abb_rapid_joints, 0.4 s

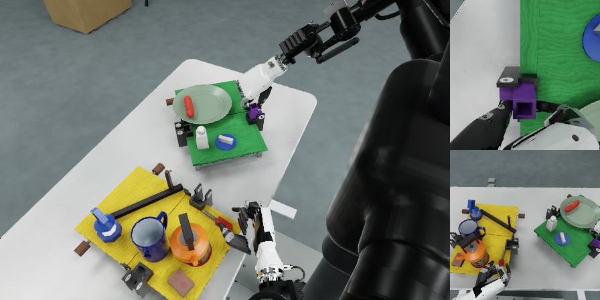R joints 89 -58 -29 98 -104 -1 5, 396 -251 60, 0 0 -100, 69 72 0, 23, tips -16 120 199, -18 162 214, -29 117 165, -49 121 160, -70 124 156. L joints -6 50 -17 -116 -118 -15 28, 274 114 63, 94 -10 -33, -12 -99 -3, 41, tips 20 98 206, 21 170 209, 30 114 157, 51 119 153, 72 124 149. Camera 112 398 697, 33 -55 -77, -86 -51 0
T_ROB_R: MoveAbsJ [89.3,-57.9,-29.0,97.7,-104.5,-0.5,4.6], vmax, fine, tool0;
T_ROB_R: g_MoveTo 23.2;
T_ROB_R: Set_thumb [-16.4,119.9,198.7];
T_ROB_R: Set_index [-17.8,162.2,214.5];
T_ROB_R: Set_middle [-28.6,117.0,164.6];
T_ROB_R: Set_ring [-49.4,121.1,159.9];
T_ROB_R: Set_little [-69.8,124.2,155.5];
T_ROB_L: MoveAbsJ [-6.0,49.6,-16.8,-115.7,-117.9,-15.4,27.7], vmax, fine, tool0;
T_ROB_L: g_MoveTo 41.4;
T_ROB_L: Set_thumb [19.6,98.4,206.3];
T_ROB_L: Set_index [20.7,170.4,209.0];
T_ROB_L: Set_middle [30.1,114.2,157.4];
T_ROB_L: Set_ring [51.0,119.1,153.1];
T_ROB_L: Set_little [71.7,124.4,148.6];

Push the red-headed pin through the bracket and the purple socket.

T_ROB_R: MoveAbsJ [89.5,-57.9,-29.0,97.7,-104.5,-0.4,4.7], vmax, fine, tool0;
T_ROB_R: g_MoveTo 0.0;
T_ROB_L: MoveAbsJ [-3.9,49.5,-16.7,-115.2,-119.7,-15.3,29.5], vmax, fine, tool0;
T_ROB_L: g_MoveTo 39.7;
T_ROB_L: Set_thumb [19.6,98.3,206.3];
T_ROB_L: Set_ring [51.0,119.1,153.0];
